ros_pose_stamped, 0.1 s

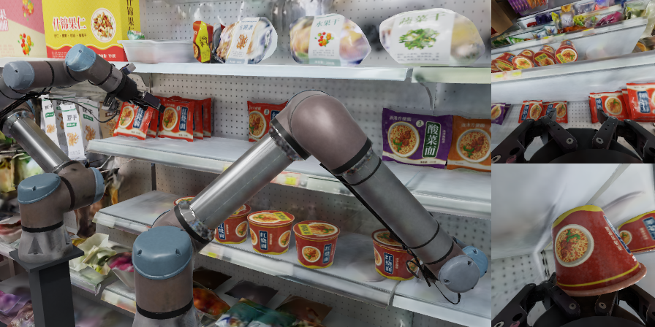R 732 -484 109, 62 76 -18, -71 64 27, 88. L 373 241 448, 83 2 -55, -2 100 0, 87. Camera -473 -996 632, 70 68 -24, 70 -72 0
right_pose: {position: {x: 0.7317, y: -0.4839, z: 0.1088}, orientation: {x: -0.230, y: 0.734, z: 0.353, w: 0.532}}
right_gripper: {position: 0.0876}
left_pose: {position: {x: 0.3727, y: 0.2405, z: 0.4483}, orientation: {x: -0.008, y: 0.881, z: 0.005, w: 0.473}}
left_gripper: {position: 0.0875}

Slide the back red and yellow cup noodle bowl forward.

right_pose: {position: {x: 0.7149, y: -0.4672, z: 0.1100}, orientation: {x: -0.241, y: 0.731, z: 0.360, w: 0.527}}
